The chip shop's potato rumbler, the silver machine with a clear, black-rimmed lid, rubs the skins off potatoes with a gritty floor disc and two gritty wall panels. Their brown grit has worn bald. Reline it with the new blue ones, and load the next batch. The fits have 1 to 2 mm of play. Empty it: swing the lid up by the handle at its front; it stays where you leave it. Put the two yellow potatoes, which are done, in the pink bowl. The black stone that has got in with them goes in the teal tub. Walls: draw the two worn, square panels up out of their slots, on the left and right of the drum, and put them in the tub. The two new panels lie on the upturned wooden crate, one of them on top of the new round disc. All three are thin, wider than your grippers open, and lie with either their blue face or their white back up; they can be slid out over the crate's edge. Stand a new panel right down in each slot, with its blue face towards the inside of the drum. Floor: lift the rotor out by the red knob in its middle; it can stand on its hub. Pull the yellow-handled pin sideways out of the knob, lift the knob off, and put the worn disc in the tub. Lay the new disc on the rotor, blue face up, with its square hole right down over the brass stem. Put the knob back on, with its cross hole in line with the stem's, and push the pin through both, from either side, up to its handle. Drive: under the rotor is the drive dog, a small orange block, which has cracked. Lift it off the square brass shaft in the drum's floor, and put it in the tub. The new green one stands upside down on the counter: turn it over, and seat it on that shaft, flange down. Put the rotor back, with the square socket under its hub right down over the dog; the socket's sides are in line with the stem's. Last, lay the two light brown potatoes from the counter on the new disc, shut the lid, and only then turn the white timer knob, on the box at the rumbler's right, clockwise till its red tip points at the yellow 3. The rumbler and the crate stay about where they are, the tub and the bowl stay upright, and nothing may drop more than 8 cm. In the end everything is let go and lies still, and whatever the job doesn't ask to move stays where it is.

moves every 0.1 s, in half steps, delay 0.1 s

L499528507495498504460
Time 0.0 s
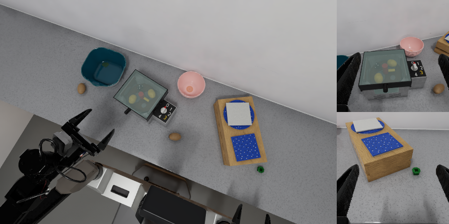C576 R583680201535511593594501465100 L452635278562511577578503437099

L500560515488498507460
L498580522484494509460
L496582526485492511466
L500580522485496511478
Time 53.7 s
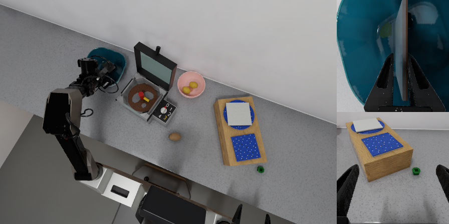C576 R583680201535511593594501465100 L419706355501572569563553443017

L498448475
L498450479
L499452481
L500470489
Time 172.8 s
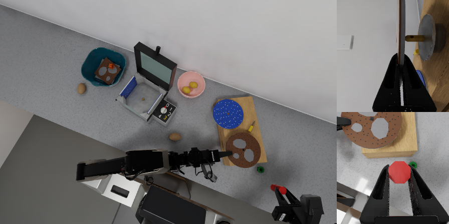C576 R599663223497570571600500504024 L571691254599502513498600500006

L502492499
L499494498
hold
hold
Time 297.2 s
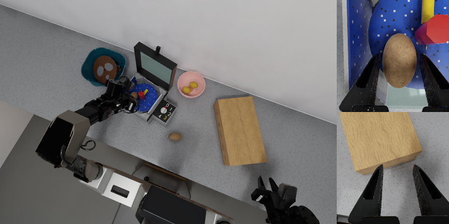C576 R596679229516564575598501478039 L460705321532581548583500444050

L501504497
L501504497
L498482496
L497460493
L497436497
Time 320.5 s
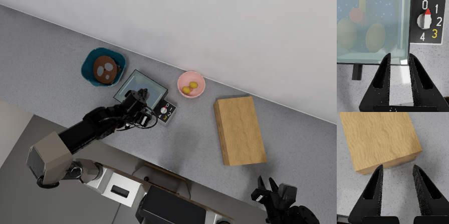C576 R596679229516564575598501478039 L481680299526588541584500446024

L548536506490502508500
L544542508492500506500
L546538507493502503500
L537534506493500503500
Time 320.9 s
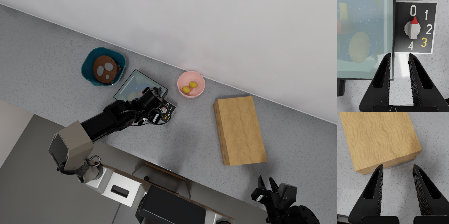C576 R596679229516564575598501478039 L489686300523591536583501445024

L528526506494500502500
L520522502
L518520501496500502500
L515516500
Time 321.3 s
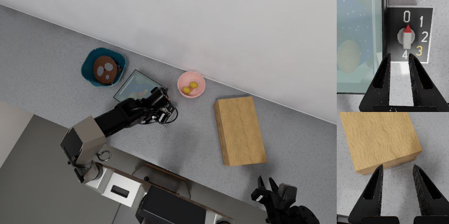C576 R596679229516564575598501478039 L493691301521592533583501445024

L513514501
L513512501498500501500
L513512501
L513514501
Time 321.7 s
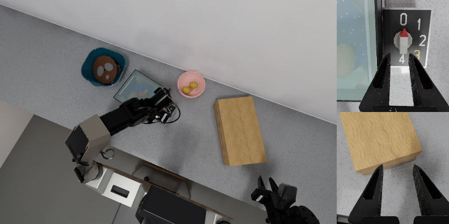C576 R596679229516564575598501478039 L495693301521592532583501444024

L509510501
L506502500
hold
hold
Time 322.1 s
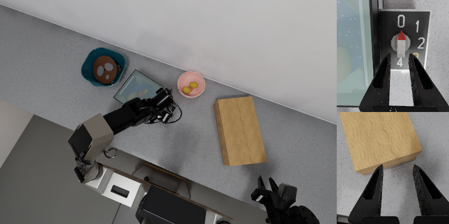C576 R596679229516564575598501478039 L496694301521592532583501444024

hold
L507516506497498499500
L511534511
L512546514
L509550511496498502500
L503532507
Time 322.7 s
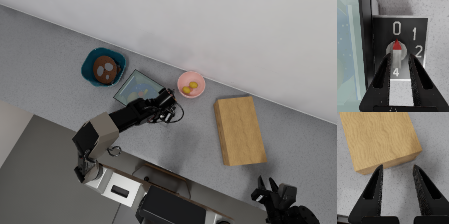C576 R596679229516564575598501478039 L499700303522592531583499444024

L500516504
L499504503500498500495
L499500503500498500495
L499498503500500500492
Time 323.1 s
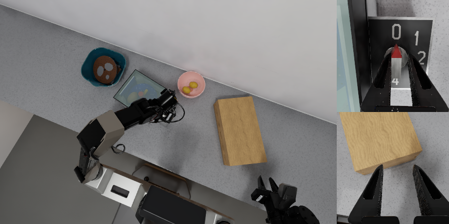C576 R596679229516564575598501478039 L499703303520593530583500445020

L499498503500500500492
L500498500500500500492
L500498500500500500494
L500498500500500500495
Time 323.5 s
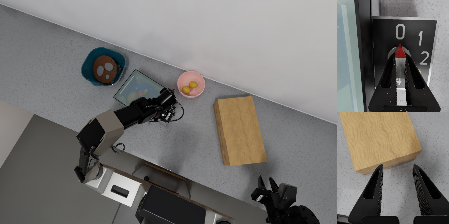C576 R596679229516564575598501478039 L498703304520593530584500446011

L502498499499500498495
L503498501499500498495
L500500500510542513506
L500500500520584526500
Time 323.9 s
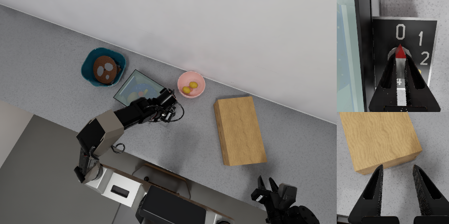C576 R596679229516564575598501478039 L498703304520593530576504436012

L502500499522596532500
L502500499522596532506
L502500499525598533500
L500500500525596533506
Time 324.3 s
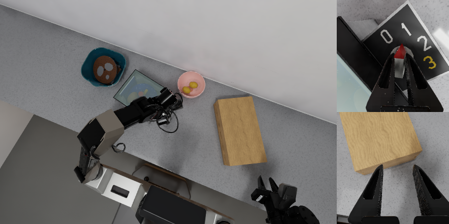C576 R596679229516564575598501478039 L498703304522593530510528405016

L500500500525596533500
L499500503524596531500
L499502503524594531506
L502500504524594531500
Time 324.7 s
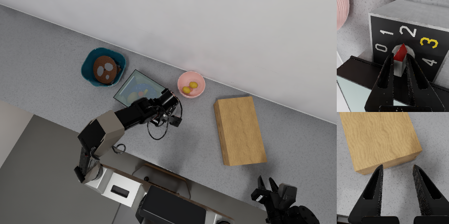C576 R596679229516564575598501478039 L498702304522593529438536431016

L502500504524594531500
L502502504524594531500
L502502506515554515500
L502502506505512502500
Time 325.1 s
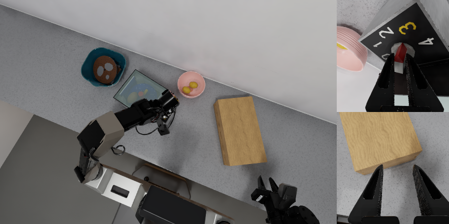C576 R596679229516564575598501478039 L497702304521593530405526484015

L502502506502500499514
L502502506502500499509
L499504503
hold
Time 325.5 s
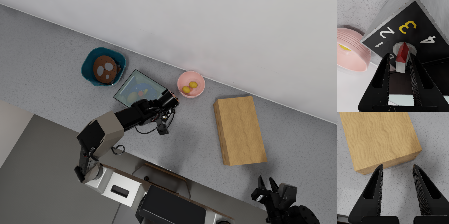C576 R596679229516564575598501478039 L498702304522593530405527484025

hold
hold
L494478492
L489454485
L489428485
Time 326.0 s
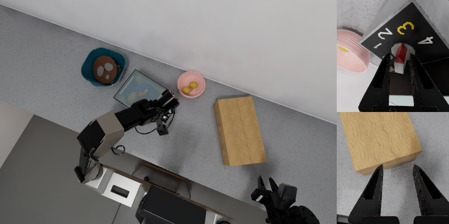C576 R596679229516564575598501478039 L496701303519594529404524484025

L495406487
L498414490505498496500
L499430492
L500462494
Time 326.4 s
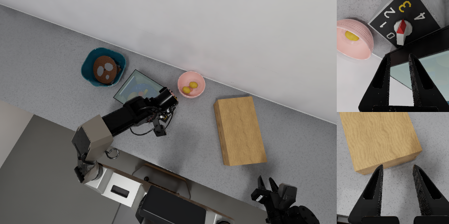C576 R596679229516564575598501478039 L495685301520593531405526484025

L501484497
hold
hold
hold
hold
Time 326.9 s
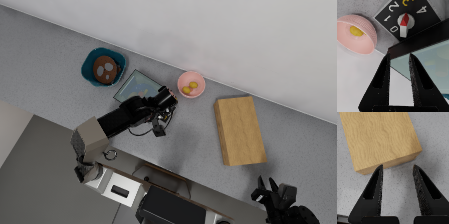C576 R596679229516564575598501478039 L495683301521593531405527485025

hold
hold
hold
hold
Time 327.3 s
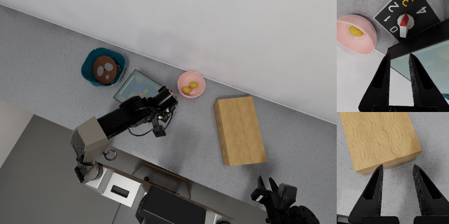C576 R596679229516564575598501478039 L495683301521593531405527484025

hold
hold
hold
hold
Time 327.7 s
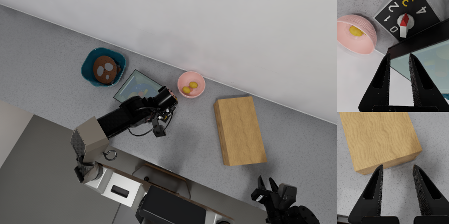C576 R596679229516564575598501478039 L495683301521593531405527484025

done
